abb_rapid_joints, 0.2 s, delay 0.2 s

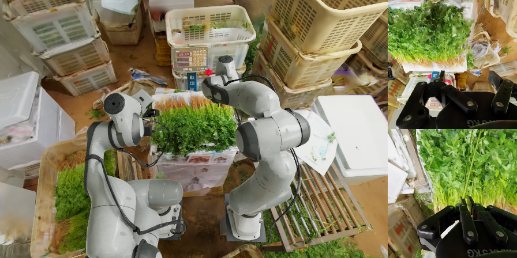R joints 17 6 -4 -120 0 126 14, 547 -92 263, 0 -1 -100, 0 100 -1, 10. L joints 2 -63 10 -160 4 125 7, 348 280 441, 47 -2 -88, -1 100 -3, 88. Camera -183 29 1231, 50 2 -87, 2 -100 -2
T_ROB_R: MoveAbsJ [17.0,6.1,-3.5,-120.2,0.0,125.9,14.0], vmax, fine, tool0;
T_ROB_R: g_MoveTo 9.6;
T_ROB_L: MoveAbsJ [2.2,-62.7,9.6,-159.8,3.8,124.9,7.1], vmax, fine, tool0;
T_ROB_L: g_MoveTo 87.6;

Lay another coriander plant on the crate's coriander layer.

T_ROB_R: MoveAbsJ [21.3,17.4,-0.1,-109.1,0.0,126.3,20.8], vmax, fine, tool0;
T_ROB_R: g_MoveTo 0.0;
